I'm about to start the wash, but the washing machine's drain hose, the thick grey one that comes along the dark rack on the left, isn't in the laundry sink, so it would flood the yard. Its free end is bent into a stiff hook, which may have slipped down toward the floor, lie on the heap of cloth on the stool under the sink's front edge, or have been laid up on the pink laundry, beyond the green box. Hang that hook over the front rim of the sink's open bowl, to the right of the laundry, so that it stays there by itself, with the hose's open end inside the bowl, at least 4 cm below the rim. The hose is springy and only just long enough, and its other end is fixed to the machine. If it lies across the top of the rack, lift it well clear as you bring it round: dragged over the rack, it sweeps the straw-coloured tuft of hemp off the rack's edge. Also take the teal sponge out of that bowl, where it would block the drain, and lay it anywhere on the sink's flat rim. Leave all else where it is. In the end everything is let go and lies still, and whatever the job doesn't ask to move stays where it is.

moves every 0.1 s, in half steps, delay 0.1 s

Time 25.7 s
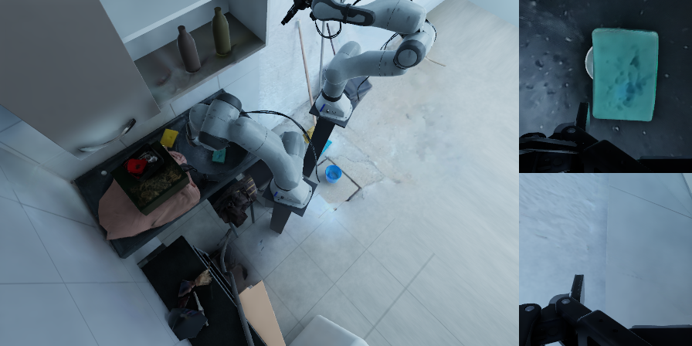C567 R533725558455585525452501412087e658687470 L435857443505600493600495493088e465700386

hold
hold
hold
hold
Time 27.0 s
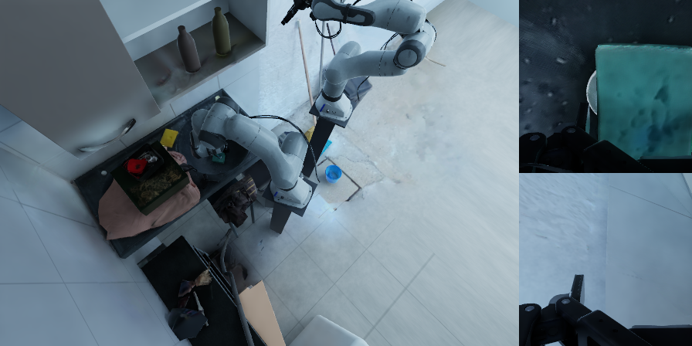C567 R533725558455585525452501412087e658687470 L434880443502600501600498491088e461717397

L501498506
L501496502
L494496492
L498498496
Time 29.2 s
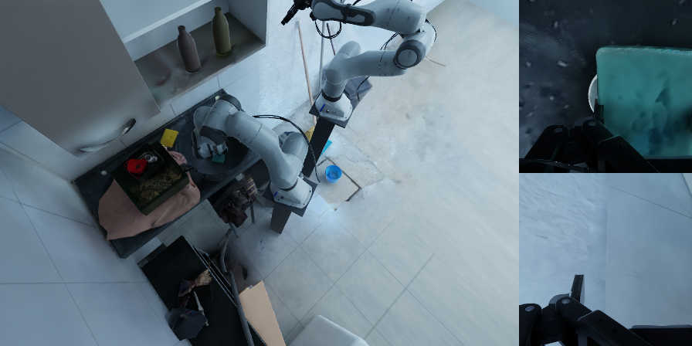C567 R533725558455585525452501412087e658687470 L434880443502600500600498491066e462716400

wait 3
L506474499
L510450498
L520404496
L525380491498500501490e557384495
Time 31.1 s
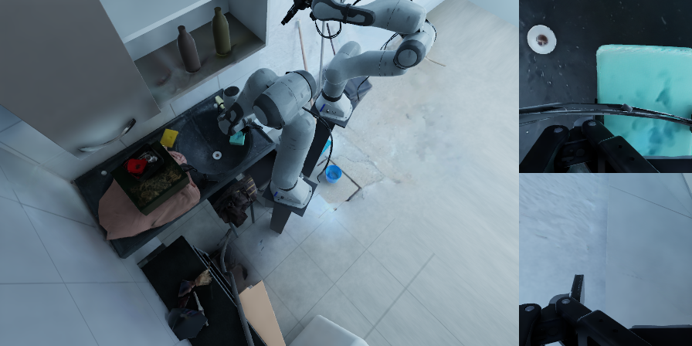C567 R533725558455585525452501412087e658687470 L473811439500600496600499491066e523661382

L604514483498500501490
L588524486
L555538491
L533546495
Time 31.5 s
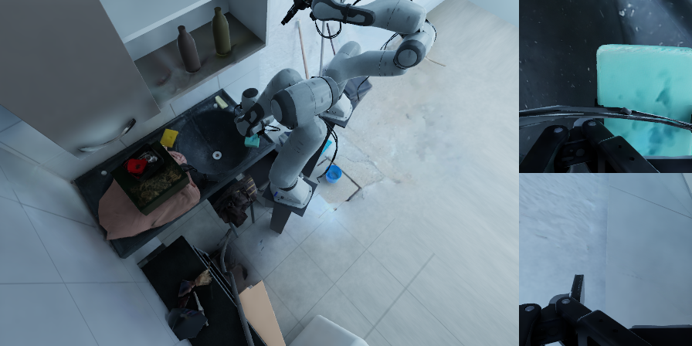C567 R533725558455585525452501412087e658687470 L493814436500600495600499491066e535660380

L508550499
L500548500
L496532502
L498518501
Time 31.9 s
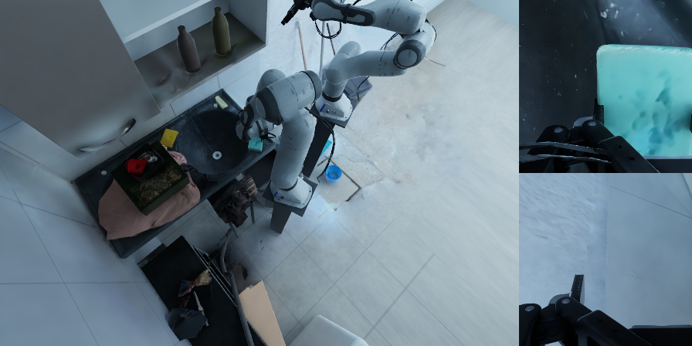C567 R533725558455585525452501412087e658687470 L495823436501600495600499491066e523662385

L497504499
hold
hold
hold
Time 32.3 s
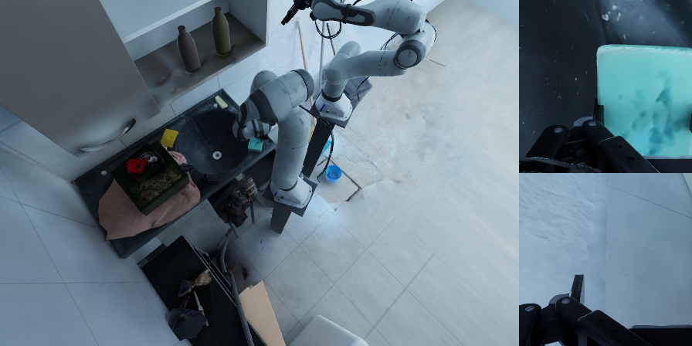C567 R533725558455585525452501412087e658687470 L495825436500600495600499491066e519663386

hold
L500500500498500501522
L500500500498500501522
L500500500498500501522
L498500501500500500515
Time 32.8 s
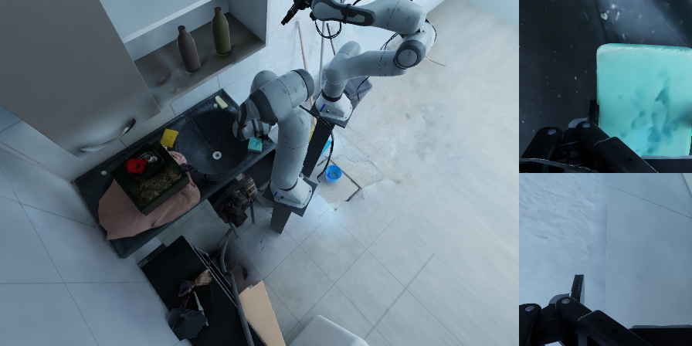C567 R533725558455585525452501412087e658687470 L495825436500600495600500491081e519663386

L500500500500500500507
hold
hold
hold
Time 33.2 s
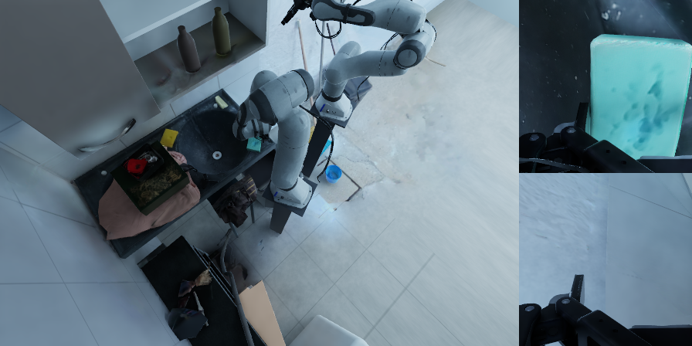C567 R533725558455585525452501412087e658687470 L495825436500600495600500491088e520662386

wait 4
L500472500
L500446500
L481418476e655482441
L467408455499500498500e651492421
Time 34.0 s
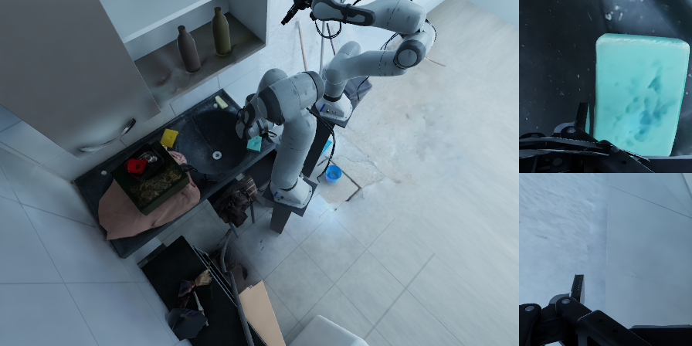C567 R533725558455585525452501412087e658687470 L494816435499600494600500491088e531661382

L439436426499498494500
L418468407498498490500
L415488395498498490500
L424482396499498492500
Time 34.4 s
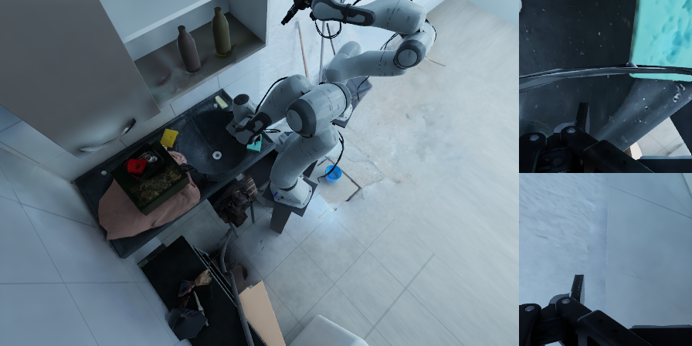C567 R533725558455585525452501412087e658687470 L479807417505600494600495493088e546660372

L442482392501498493500
L449486383503498492500
L464496372503498492500
L470500371504498494500
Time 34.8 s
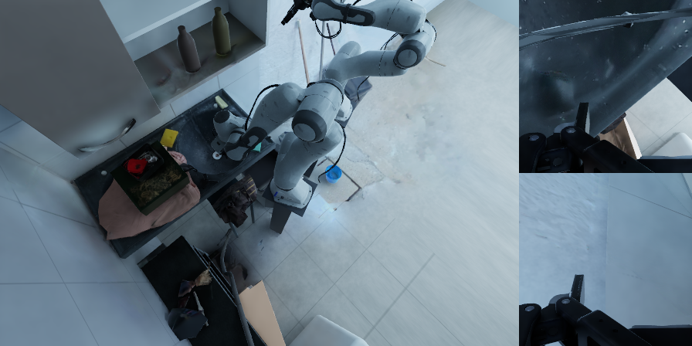C567 R533725558455585525452501412087e658687470 L468805393510599496599490495088e545660370

L478502370506496493500
L477502368508496492500
L476506371506498493500
L474512371504498494500
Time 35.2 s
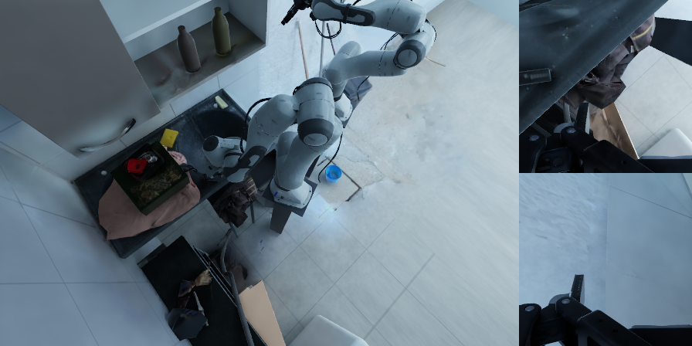C567 R533725558455585525452501412087e658687470 L464805366515599501599485497088e540660368

L477522373503498497500
L477528373503498501500
L480536374502498504500
L481542377500498504500
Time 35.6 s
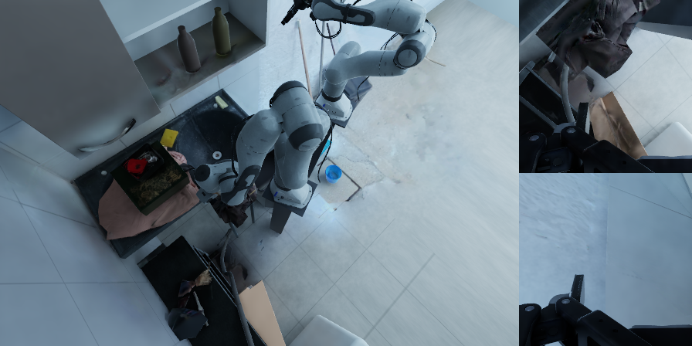C567 R533725558455585525452501412087e658687470 L459811340515599503599485499088e526660362

L479550378498498505500
L480554380499498507500
L481566392497498508500
L485576402497498508500
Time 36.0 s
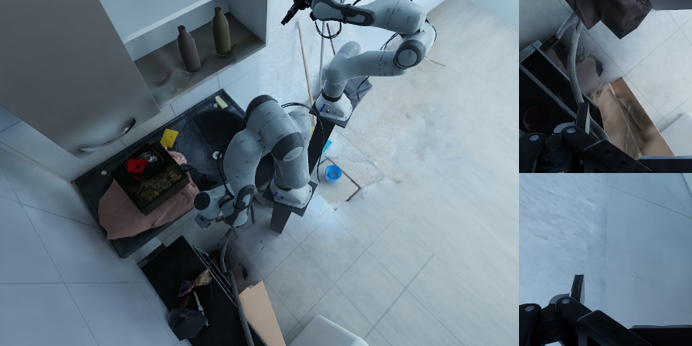C567 R533725558455585525452501412087e658687470 L456821316510599502599490501088e507666353

L487598421495498509500
L487608429496498511500
L489606444494498511500
L487594451496498511500
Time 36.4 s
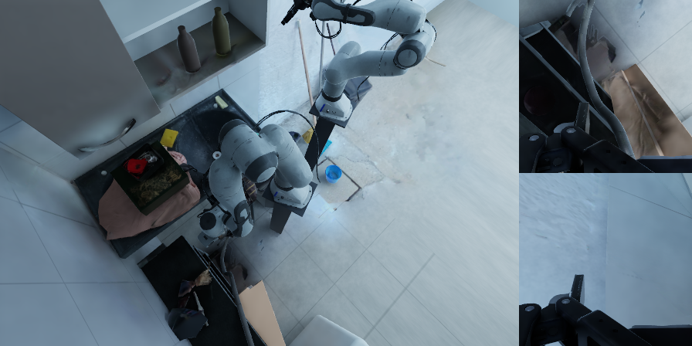C567 R533725558455585525452501412087e658687470 L454843301504600498600496503088e490677340

L490560467497500508500
L493538479
L497510493
L496502500
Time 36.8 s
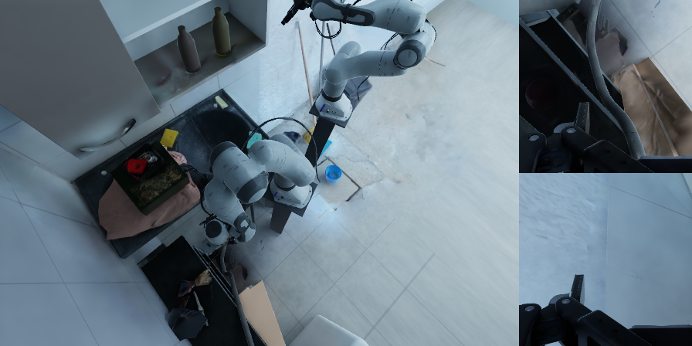C567 R533725558455585525452501412087e658687470 L453852296500600496600500502088e484687330

hold
hold
L496506502509496500500
L491514504519492503500
L481526506533488505500
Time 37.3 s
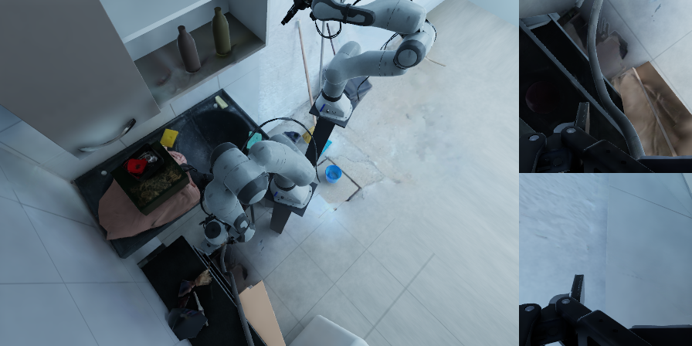C567 R533725558455585525452501412087e658687470 L452853297500600502600500505088e487688326

L477534508542486506500
L473532514544488505500
L474526511537490504500
L481516511523492503500
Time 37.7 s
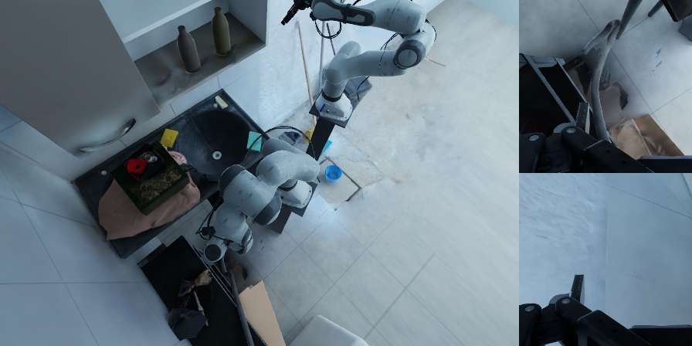C567 R533725558455585525452501412087e658687470 L449859299496595530599500515088e494694313

L485512506514496503500
L495504502507498501500
hold
hold
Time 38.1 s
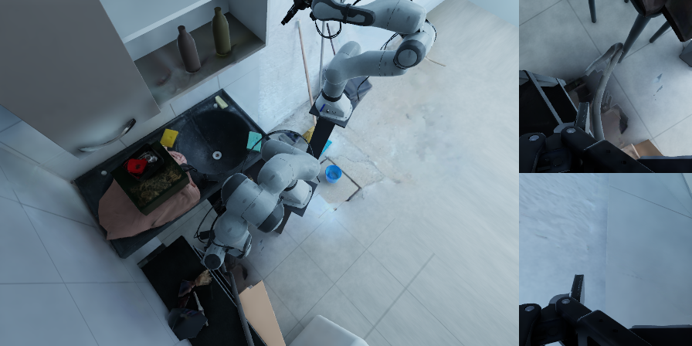C567 R533725558455585525452501412087e658687470 L447860300494593536599499517088e495698309

hold
hold
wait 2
L510516487492496501483
L521534473484490503483
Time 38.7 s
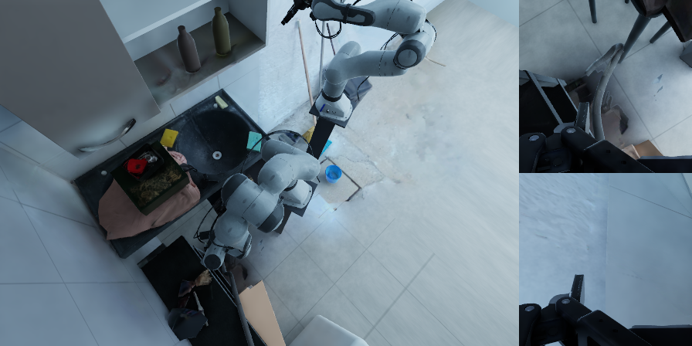C567 R533725558455585525452501412087e658687470 L447861299494594535598500518085e495700308

L539564455473482503485
L547582442467478504495
L539588430463478505500
L529586433465480504500
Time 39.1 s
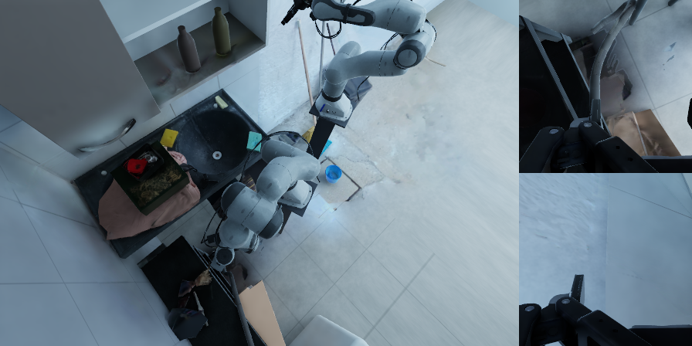C567 R533725558455585525452501412087e658687470 L456875288488599511595508531070e494710303

L512586427465480504500
L504590424467478504500
L496582432471480504500
L497574438475484502500
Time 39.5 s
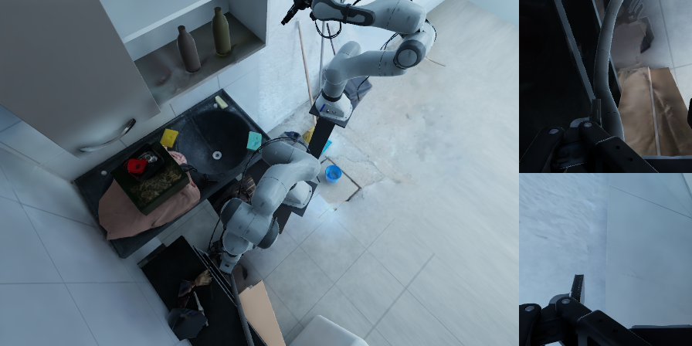C567 R533725558455585525452501412087e658687470 L458893273485598487589519542070e492729298

L495546454481490502500
L496530471487494501500
L496510491
L499502494
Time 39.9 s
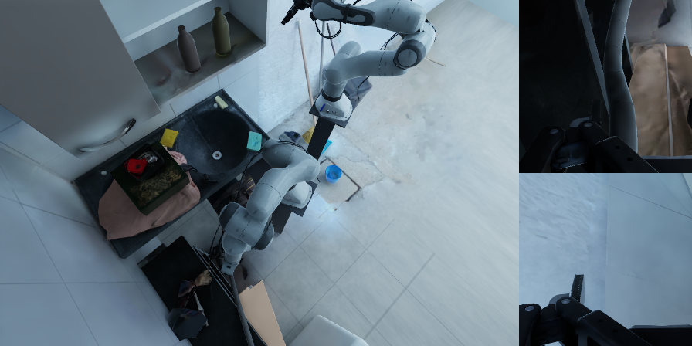C567 R533725558455585525452501412087e658687470 L458900267485596477586524544070e489741298

hold
hold
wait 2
L493522490496494502488
L487544480493486503488
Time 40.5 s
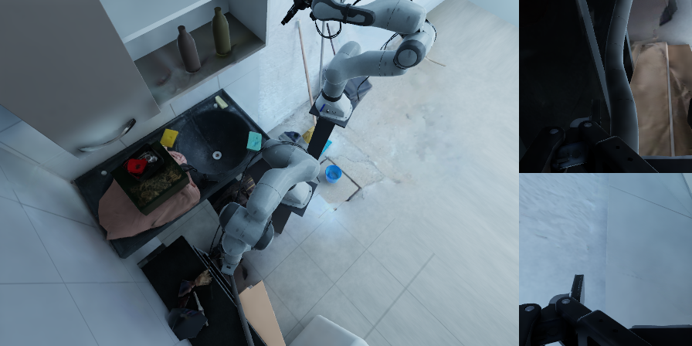C567 R533725558455585525452501412087e658687470 L458900266485596476586524545069e488743299

L481562476488484503490
L481560476486484504500
L481550476487484506500
L484548474489486505500
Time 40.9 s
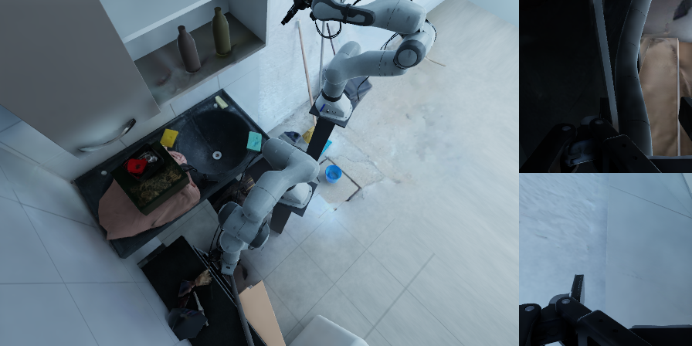C567 R533725558455585525452501412087e658687470 L454911262486593467579531553058e485757304

L491538480492490501500
L492526486494492501500e479534531
L493510494
L499504498
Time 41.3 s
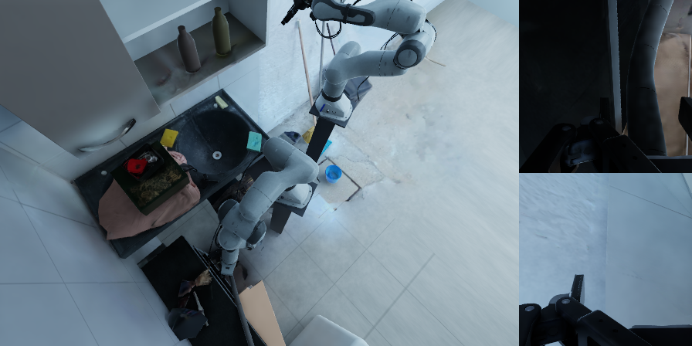C567 R533725558455585525452501412087e658687470 L452917259487592462575534556058e483765308

hold
hold
hold
hold
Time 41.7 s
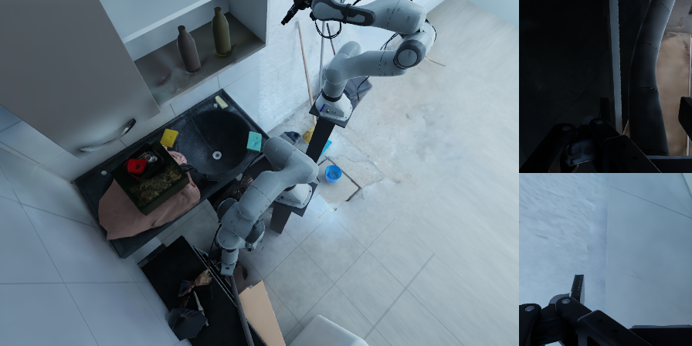C567 R533725558455585525452501412087e658687470 L452917259487592462575534557058e482765309

hold
hold
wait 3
L503500497500500500460
L506498493500500500460
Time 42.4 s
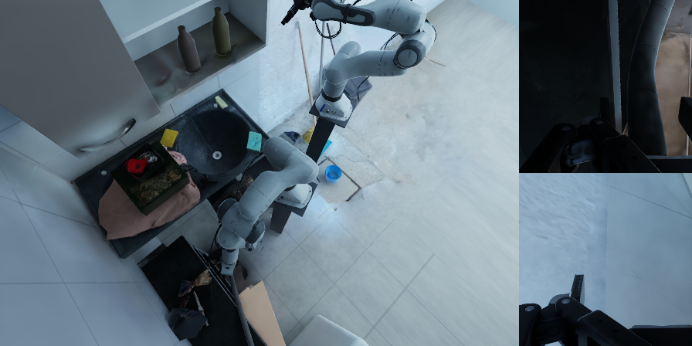C567 R533725558455585525452501412087e658687470 L453917259487592462575534557056e482765308

L505498496500500500460
L502498499500502500460
L503492503502502499463
L510484502501500497471
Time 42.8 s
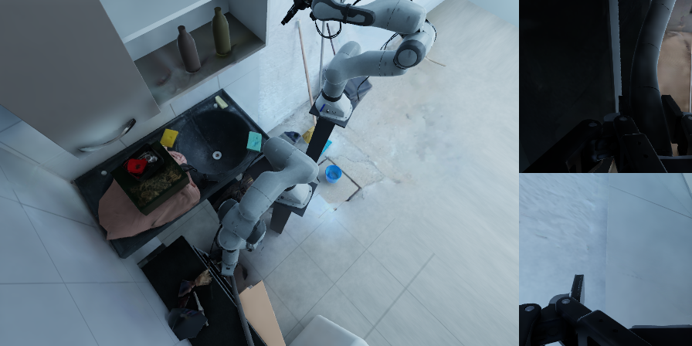C567 R533725558455585525452501412087e658687470 L453917258486591462576534556027e482764307

L519462503502502495474
L527444501501504493474
L537418499500506491474
L543406499501508488490e486394493
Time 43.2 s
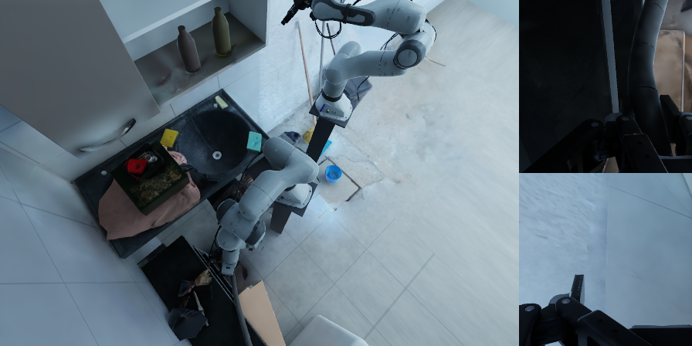C567 R533725558455585525452501412087e658687470 L455910260488593464578531554027e482756306

L547400493500506489490e484390503
L546400484497504488490
L541400473493502490490
L539400465493502490490
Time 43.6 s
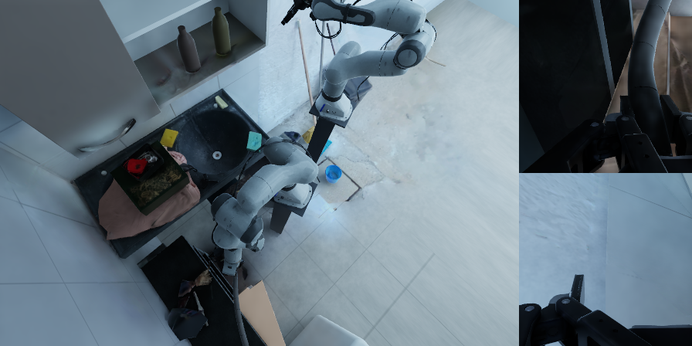C567 R533725558455585525452501412087e658687470 L464890260493593465584525549027e480734306

L538396457493502490490
L536398454494502492490
L530398454494500492490
L526398454495500493490e507412532
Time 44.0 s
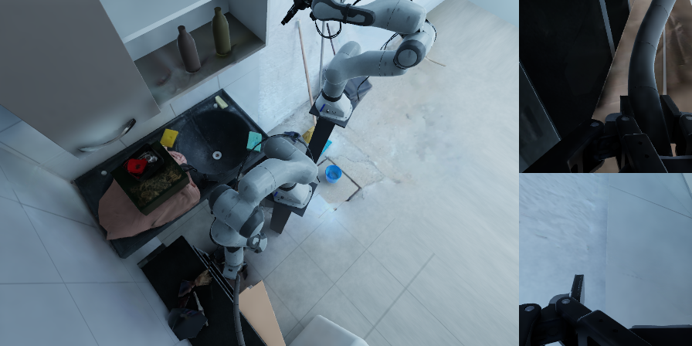C567 R533725558455585525452501412087e658687470 L469873254497593462586521546027e480719309

L520396452499502492490
L518394451499502494490
L517396449504502494490
L514398448504502494490
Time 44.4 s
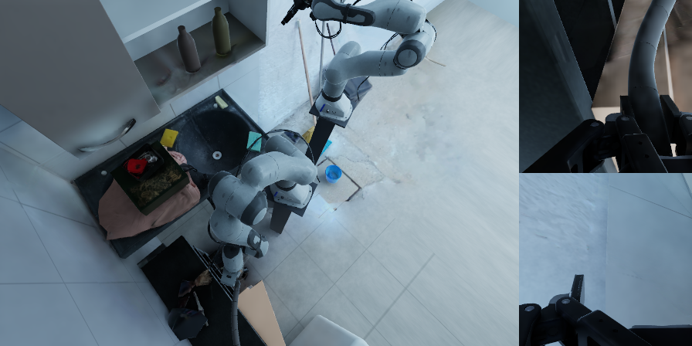C567 R533725558455585525452501412087e658687470 L472852245501593463589517543027e483700317

L507400447508500492490
L504400444507500490490
L499402442509498492490
L500402439511498491490
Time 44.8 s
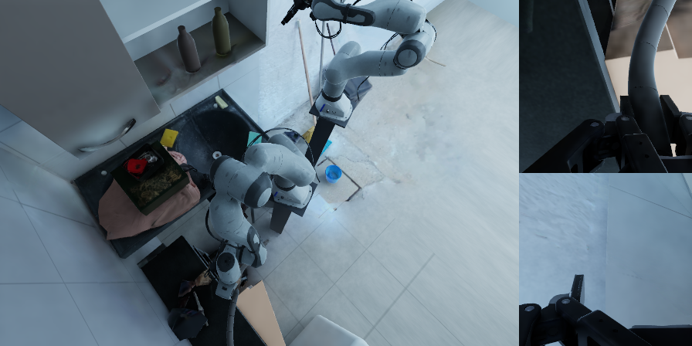C567 R533725558455585525452501412087e658687470 L472833237506595470590508543027e486688326

L500400439513498490490
L501400443515496489490
L497398449519494488490
L498398455521494484490
